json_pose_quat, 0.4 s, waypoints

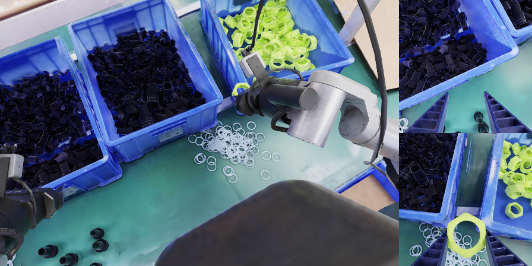R 419 -279 219, 69 3 -72, 7 -100 3, 47. L 410 237 234, 52 -24 -82, -42 -91 0, 50. Camera 139 4 862, 33 -18 -92, -48 -88 0
{"right": {"position": [0.419, -0.279, 0.219], "rotation": [0.000, -0.927, -0.037, -0.374], "gripper": 0.047}, "left": {"position": [0.410, 0.237, 0.234], "rotation": [0.067, 0.932, -0.205, 0.293], "gripper": 0.050}}

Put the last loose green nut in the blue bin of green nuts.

{"right": {"position": [0.477, -0.423, 0.218], "rotation": [-0.057, -0.915, 0.118, -0.383], "gripper": 0.003}, "left": {"rotation": [0.067, 0.932, -0.205, 0.292], "gripper": 0.051}}
